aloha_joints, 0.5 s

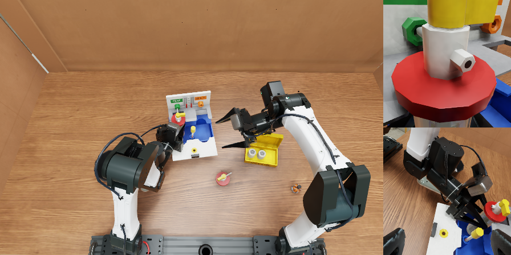R joints 11 101 86 -69 -65 -102, 309 -42 251, -11 90 -42, 93 24 27, 76. L joints -16 121 28 89 8 1, 418 107 100, 91 -40 -9, -40 -92 0, 39. Camera -18 47 923, 46 1 -89, 1 -100 -1
[-0.281, 2.120, 0.482, 1.548, 0.138, 0.016, 0.41, 0.186, 1.764, 1.495, -1.200, -1.138, -1.774, 0.80]

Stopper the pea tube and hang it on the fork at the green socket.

[-0.270, 2.149, 0.527, 1.541, 0.149, 0.019, 0.30, 0.186, 1.764, 1.495, -1.200, -1.138, -1.774, 0.80]
